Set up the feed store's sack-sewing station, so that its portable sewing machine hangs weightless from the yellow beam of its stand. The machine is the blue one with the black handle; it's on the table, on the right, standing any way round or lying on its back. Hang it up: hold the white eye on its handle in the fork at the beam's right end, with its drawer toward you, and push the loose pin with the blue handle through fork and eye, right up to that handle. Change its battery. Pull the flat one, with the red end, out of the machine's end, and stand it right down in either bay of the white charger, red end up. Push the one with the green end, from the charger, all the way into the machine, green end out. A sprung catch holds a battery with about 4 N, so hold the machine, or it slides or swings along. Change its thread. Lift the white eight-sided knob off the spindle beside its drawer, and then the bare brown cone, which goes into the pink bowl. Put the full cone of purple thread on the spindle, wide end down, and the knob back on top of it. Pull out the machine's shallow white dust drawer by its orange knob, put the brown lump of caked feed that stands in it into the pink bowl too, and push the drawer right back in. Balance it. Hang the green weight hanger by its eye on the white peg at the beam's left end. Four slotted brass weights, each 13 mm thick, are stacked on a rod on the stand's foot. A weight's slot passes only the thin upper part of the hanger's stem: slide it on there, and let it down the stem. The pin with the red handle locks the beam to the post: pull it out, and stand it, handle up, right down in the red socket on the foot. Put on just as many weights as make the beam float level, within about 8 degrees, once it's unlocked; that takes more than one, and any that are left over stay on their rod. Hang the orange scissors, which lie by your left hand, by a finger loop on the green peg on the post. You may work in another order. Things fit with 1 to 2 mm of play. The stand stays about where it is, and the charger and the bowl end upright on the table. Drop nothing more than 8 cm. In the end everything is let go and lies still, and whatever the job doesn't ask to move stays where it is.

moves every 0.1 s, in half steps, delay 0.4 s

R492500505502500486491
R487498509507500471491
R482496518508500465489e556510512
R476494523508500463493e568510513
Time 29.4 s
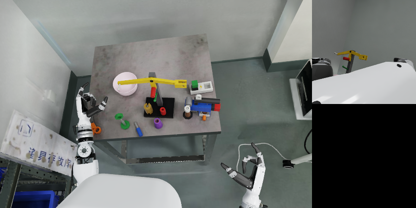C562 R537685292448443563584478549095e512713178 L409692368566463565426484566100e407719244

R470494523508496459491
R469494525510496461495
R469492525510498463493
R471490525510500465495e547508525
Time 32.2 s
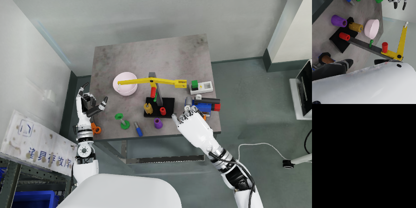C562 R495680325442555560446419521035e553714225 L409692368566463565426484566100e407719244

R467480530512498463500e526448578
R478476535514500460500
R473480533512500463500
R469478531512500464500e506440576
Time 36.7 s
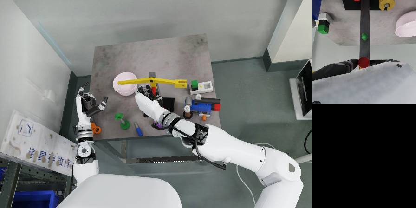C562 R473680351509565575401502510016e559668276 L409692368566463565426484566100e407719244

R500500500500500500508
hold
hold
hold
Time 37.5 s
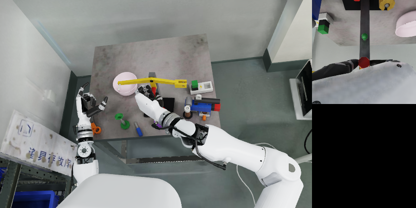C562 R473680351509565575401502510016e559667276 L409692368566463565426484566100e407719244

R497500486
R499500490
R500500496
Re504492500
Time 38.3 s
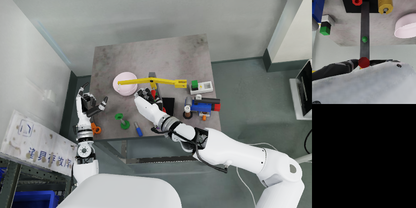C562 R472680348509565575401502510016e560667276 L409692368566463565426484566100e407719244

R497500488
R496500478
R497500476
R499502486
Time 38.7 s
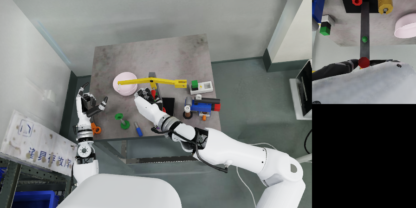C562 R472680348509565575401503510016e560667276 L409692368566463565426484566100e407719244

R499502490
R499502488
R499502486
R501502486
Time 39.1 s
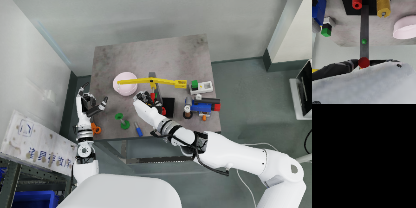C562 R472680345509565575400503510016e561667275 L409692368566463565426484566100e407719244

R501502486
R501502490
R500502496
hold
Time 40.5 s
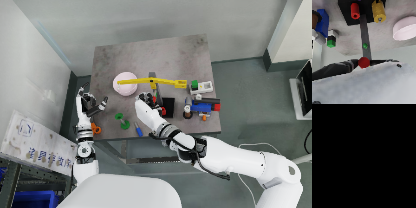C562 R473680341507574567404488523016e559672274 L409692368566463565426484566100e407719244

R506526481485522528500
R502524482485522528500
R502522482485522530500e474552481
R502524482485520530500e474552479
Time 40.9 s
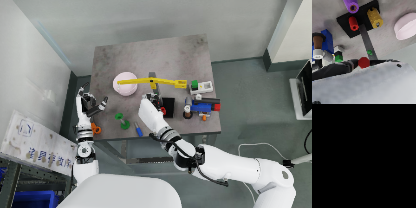C562 R474684339501580560413471541016e557681272 L409692368566463565426484566100e407719244

R500528480483520530500
R502526484485522528500
R500522484485520528500
R501520486483520530500
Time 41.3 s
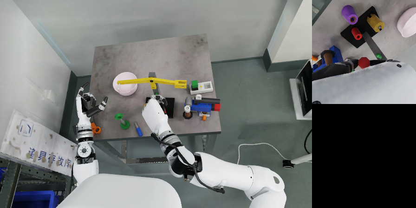C562 R476687336493585552429459557016e553689269 L409692368566463565426484566100e407719244

R503518488483520530500
R501520490483520528500
R499520492483520528500
R499518494481518528500
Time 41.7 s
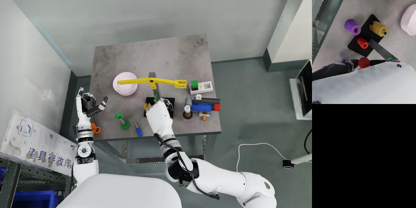C562 R478691333483588545449453572016e547697266 L409692368566463565426484566100e407719244

R500516498481518528500
R498516502481520528500e461522490
R497516506481518528500e457520494
R493516507479516528500
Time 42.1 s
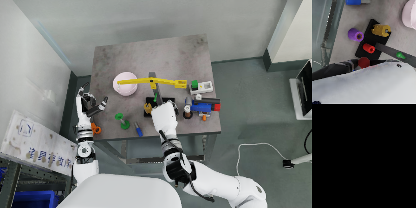C562 R479694332471588538470454584016e542702264 L409692368566463565426484566100e407719244

R493514513477518529500
R492510519479518528500
R489506527479516526500
R490504535476516525500
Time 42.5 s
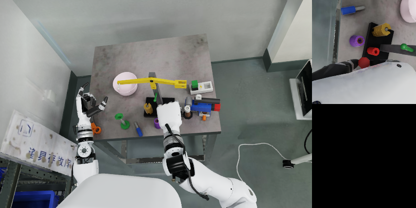C562 R479697334459586531491463592016e535705263 L409692368566463565426484566100e407719244

R486498542480514520500
R484494540484512516500
R485492534487508513500
R488492523491504509500
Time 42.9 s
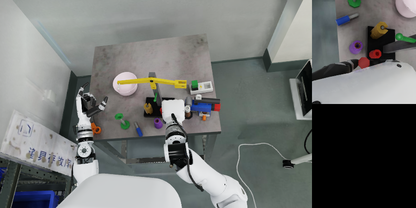C562 R479699338447582524508477597016e529704265 L409692368566463565426484566100e407719244

R492494521492504505500
R494496519494504505500
R494496517494504505500
R494496515496504504500e502482516
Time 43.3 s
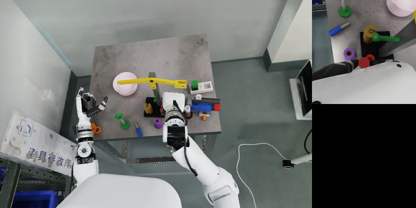C562 R477699346440578518518490598016e523700270 L409692368566463565426484566100e407719244

R494496515496502504500e504482516
R502494516496502502500
R502496516496504502500
R497496510
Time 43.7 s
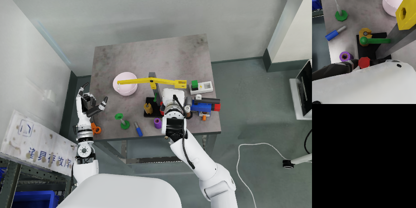C562 R476699349438577517521495598016e521698273 L409692368566463565426484566100e407719244

R496496504
R498496502
R498496502
R498496502
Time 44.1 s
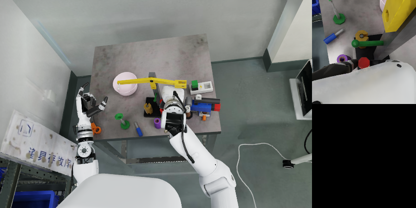C562 R476699351437576516523499597016e521695275 L409692368566463565426484566100e407719244

R498496502
hold
hold
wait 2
R496504498
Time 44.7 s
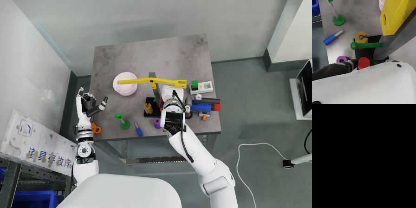C562 R475698352437576516523498597016e521695275 L409692368566463565426484566100e407719244

R491506495498500500500
R493512495
R496516496
R500520498
R500522498
R500528496
R502534496
R503540494
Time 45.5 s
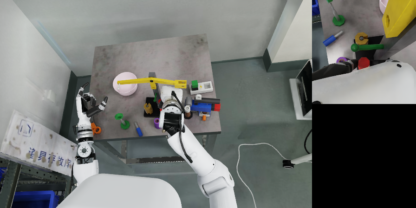C562 R474699351436576516523499597016e520696275 L409692368566463565426484566100e407719244

R505538491492500499500
R507542489492500497500
R507548487492500497500
R507552487490500497500
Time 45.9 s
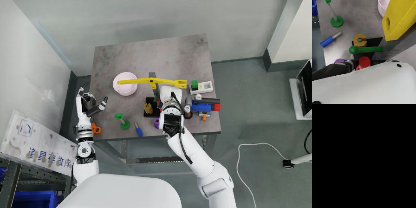C562 R474700353436574518523496597016e520697273 L409692368566463565426484566100e407719244

R507558487490500497500
R507560487488500497500
R507560487488500497500
R507560487488500497500
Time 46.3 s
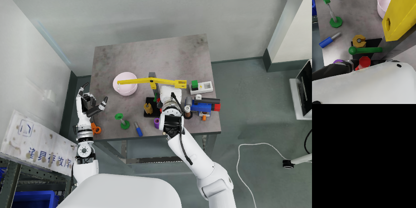C562 R473700353435574519523494597016e519698273 L409692368566463565426484566100e407719244

R509560487487500495500
R509560487487500495500
R509560487488500497500
R509560487486500498500
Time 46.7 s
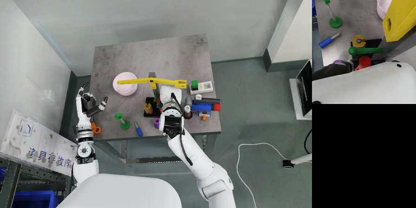C562 R473700353435573520523494597016e519698273 L409692368566463565426484566100e407719244

R509560487486500498500
R509560487487500495500
R509558487487500495500
R509558487487500495500
R509560487486500498500
R509560487486500498500
R509558487488500497500
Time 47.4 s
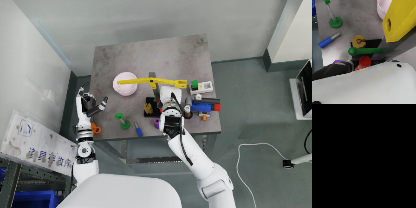C562 R473700353435573520522494597016e519698273 L409692368566463565426484566100e407719244

R500500500500500500500
hold
R500494500
R502494498
R500494500
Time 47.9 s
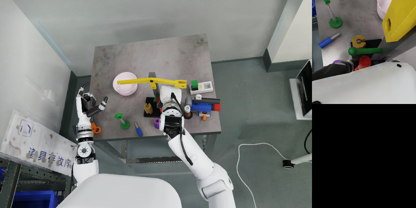C562 R473700353435573520522494597016e519698273 L409692368566463565426484566100e407719244

hold
hold
hold
R502498500
R502496500
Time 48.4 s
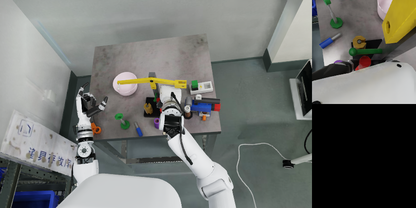C562 R473699353435574519522494597016e519698273 L409692368566463565426484566100e407719244

R502496498504500504500
R503498494509500505500
R505506489509500507500
R507508487509500507500
R507508487509500507500
R505510487509500509500
R503510492505500506500
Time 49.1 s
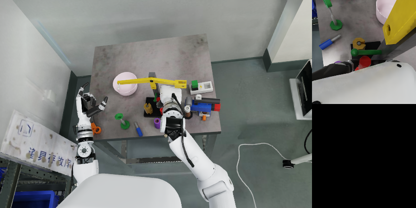C562 R473698352433570523522490597016e520700271 L409692368566463565426484566100e407719244

R503512494
R502504498
hold
hold
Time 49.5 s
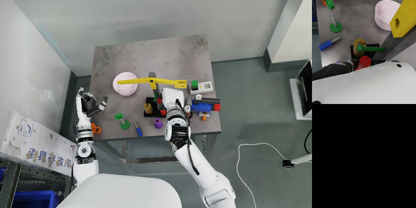C562 R474698350429565527523485596016e521704266 L409692368566463565426484566100e407719244

R502504500
R504504502500500502500
R502508502
R502512500
R500514500
R500514500
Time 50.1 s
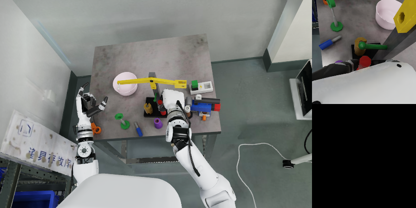C562 R475699350429565527523485596016e521705265 L409692368566463565426484566100e407719244

R500510500
R500506498
hold
hold
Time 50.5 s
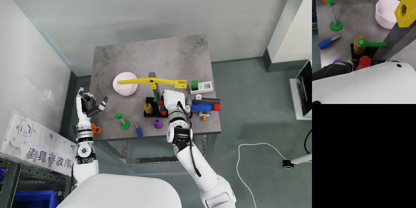C562 R475701350429564527523485596016e521706264 L409692368566463565426484566100e407719244

hold
R500510500
R500520500
R500518500
R500516500496500500500
R500514502
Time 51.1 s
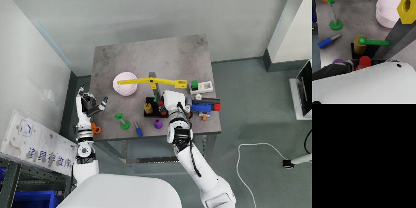C562 R475702350428564527523485596016e521707263 L409692368566463565426484566100e407719244

R500516502
R500510500
R500510500
R500510500
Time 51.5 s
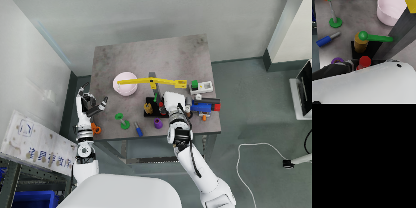C562 R475705350428565527523486596016e521708262 L409692368566463565426484566100e407719244

R500514500
R500512500498500500500
R500508500e506496503
hold
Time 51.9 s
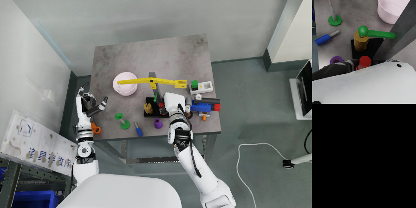C562 R475707350428565526523486596016e521708261 L409692368566463565426484566100e407719244

hold
hold
hold
R500500500500500500514
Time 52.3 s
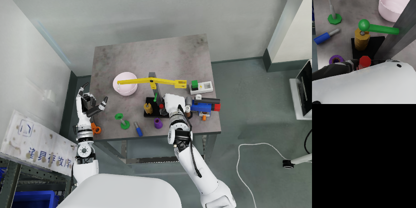C562 R475709350428565526523487596016e521709261 L409692368566463565426484566100e407719244

R500500500500500500514
R500500500500500500507
hold
hold
hold
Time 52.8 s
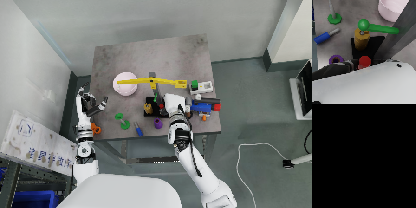C562 R475709350428565526523487596020e522708261 L409692368566463565426484566100e407719244

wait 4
R506476503 L505500487501502514486
R515454506 L507498475503502530486
R510448499502500498505 L511502467506502538487
R499458486500498498505 L514506464506504538494e444496466
R490470459498496498506 L514508464504504536492e444494468
R490478441498494496505 L513508466504504536495
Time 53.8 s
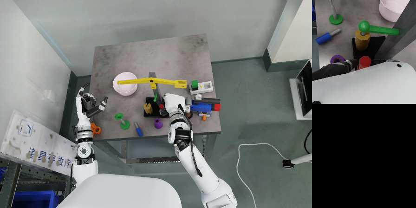C562 R476705350428565525523488597021e523707263 L409692366570469565429476566087e404719242

R493488452500494496500 L510506477503502524500
R518492458498496496505e508510485 L510506477503502524495
R539492450496494496505e520512482 L513506472505502532495
R526496463498494498500 L508504479502502522500
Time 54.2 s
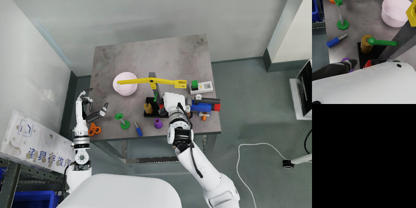C562 R474699343429567522520489597024e525705265 L412692359577486562439457566076e396719236

R542498479498496496505 L508504483502502518495
R560494482496494496505 L510506481502502522495
R577490484497496494500 L512506479503504526500
R578492494497496494505 L510506479503504526500
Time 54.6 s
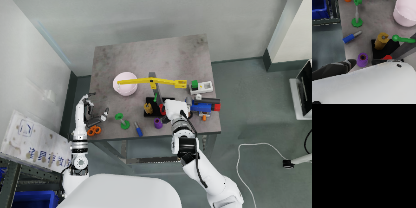C562 R478696335429568518516490598026e529706263 L414693355579498561448445566071e391718233

R579492504497496494505 L512506479505502526500
R581492509497498494500 L512506479505502524500
R553494506e562472497 L508504485501502514500
R552494513500498496500e566466497 L507504487502502516492
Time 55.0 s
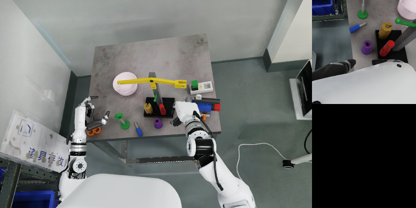C562 R490694332429570512510493599028e538704262 L416694351580510560459436565067e387717230

R575488520499498494500 L510506485502502522492
R587488527499500492500 L512506481503502524500
R552494517 L509506487502502516500
R548494521498498496500e544468497 L507506487502502516500
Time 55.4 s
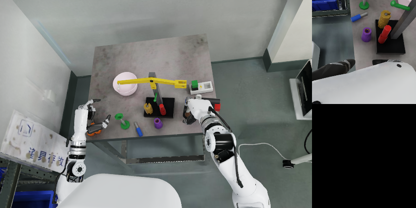C562 R501693333430571508507495600029e548701261 L418695348578519559469430564063e384715227

R556494530498494498500e550460499 L508506485502502522495
R583488541499500494500 L512508481503502524495
R553492525 L509506487501502514500
R542496532498498496500 L510508485500502518500
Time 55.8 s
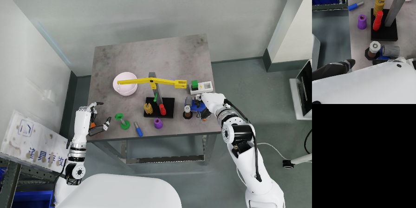C562 R511692336432573506505496600029e555696261 L419695346576528559478426563059e381714226

R543502548498494496500 L514510480503502530500
R536498540e514468515 L512506483503504524500
R511504527500498500500e509480509 L512508483503504524492
R505512524498498498500 L516512480503502532492
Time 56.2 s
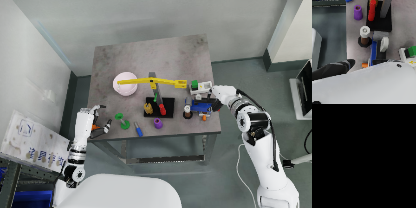C562 R523691343434575502501498600029e562689261 L421697343571538559491422562055e378713224

R499510514 L520514476504504536493
R497500506 L520514476504504538500
L520514478504504538495
L522514478506504536500
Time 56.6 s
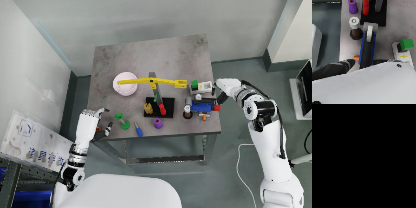C562 R527693350435576500499500600029e563686264 L424698339563551559508420560047e374710223

L522514478506504538495
L524516477504504538500
L524516479504504536500
L524514483506504536500
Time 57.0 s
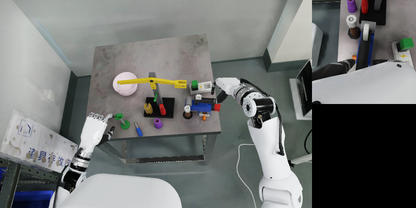C562 R527693350435576499499500600029e562685265 L428700335551562559528423557041e371708222

L526514483506504536500
L528516483506504536500
L529518485504504536500
L531518485504504538500
